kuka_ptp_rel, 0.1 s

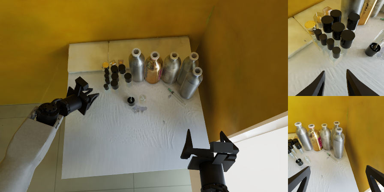R joints 31 -3 -2 125 -5 -26 0, 448 -242 311, 93 1 -37, 0 -100 -2, 89. L joints 6 17 -16 -74 2 18 28, 628 147 107, 64 -49 -59, -61 -79 1, 33. Torso joints -30. Base. Camera 338 -75 889, 35 2 -94, 6 -100 0

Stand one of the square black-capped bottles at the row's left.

R: GRIP(89.0)
L: PTP_REL {A1 0.30, A2 -0.21, A3 -0.10, A4 0.49, A5 -0.04, A6 -0.29, A7 -0.04}
L: GRIP(33.7)
